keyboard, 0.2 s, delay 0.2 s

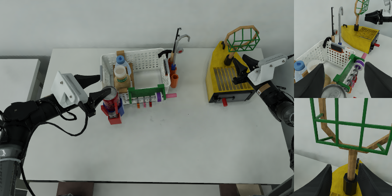R 320 671 477, -36 13 92, 93 -2 37, 31. L -144 550 314, 76 29 58, 61 0 -80, 49. Camera 854, -2 90 44, 100 3 0

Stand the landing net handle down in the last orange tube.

L> x1
